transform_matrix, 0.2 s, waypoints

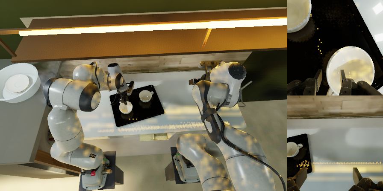R 350 -367 404, 48 1 -88, -1 -100 -2, 88. L 440 96 73, -26 -15 -95, -94 27 21, 39. Camera -172 -8 1152, 52 -3 -85, -6 -100 0
right matrix: 0.878 -0.006 0.479 0.350 -0.015 -1.000 0.014 -0.367 0.479 -0.019 -0.878 0.404; gripper: 0.088
left matrix: -0.226 -0.939 -0.261 0.440 -0.950 0.272 -0.154 0.096 0.215 0.213 -0.953 0.073; gripper: 0.039

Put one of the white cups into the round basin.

left matrix: -0.214 -0.941 -0.263 0.442 -0.949 0.264 -0.174 0.087 0.233 0.212 -0.949 0.055; gripper: 0.035
